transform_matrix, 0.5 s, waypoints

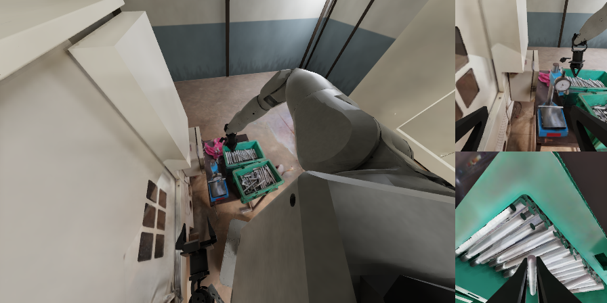R 261 -641 147, -16 20 -97, -26 -95 -15, 10. L 302 -76 417, 43 -88 -17, -90 -44 1, 89. Base. Head -77 55. Camera 172 -47 986, 13 -56 -82, -98 -22 0
right matrix: 0.952 -0.261 -0.158 0.261 -0.229 -0.953 0.197 -0.641 -0.203 -0.151 -0.968 0.147; gripper: 0.010
left matrix: 0.081 -0.898 0.433 0.302 -0.152 -0.440 -0.885 -0.076 0.985 0.006 -0.172 0.417; gripper: 0.089
base: 0.000 0.000 0.000
head: -1.352 0.954

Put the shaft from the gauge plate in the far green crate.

right matrix: 0.954 -0.259 -0.150 0.261 -0.228 -0.954 0.195 -0.640 -0.194 -0.152 -0.969 0.144; gripper: 0.025
left matrix: 0.083 -0.897 0.435 0.303 -0.151 -0.443 -0.884 -0.076 0.985 0.008 -0.173 0.416
